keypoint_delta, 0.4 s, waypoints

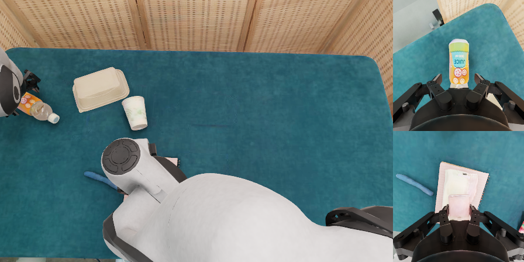R -124 799 138, 0 100 0, 99 0 16, 49. L -527 797 412, -20 97 10, 49 1 87, 85. Camera 865, 1 93 37, 100 -1 0

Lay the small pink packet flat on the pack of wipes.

R500500500495500499504500501 L499533505497499497501501511
